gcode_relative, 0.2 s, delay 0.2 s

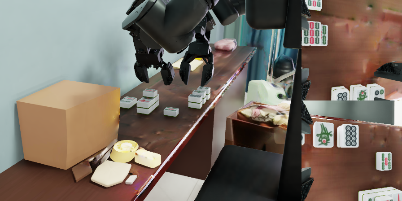R 233 -160 63, -1 48 -88, 100 2 0, 54. L 322 5 104, 1 -47 -88, -100 -2 0, 62. Camera -135 1104 478, 38 -86 -35, -92 -40 0

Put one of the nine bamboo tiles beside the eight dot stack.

T1 G91 G1 X24.4 Y14.2 Z0.4 A0.0 B0.0 C0.0 S53.7
T2 G91 G1 X5.4 Y-2.7 Z-0.1 A0.0 B0.0 C0.0 S62.0
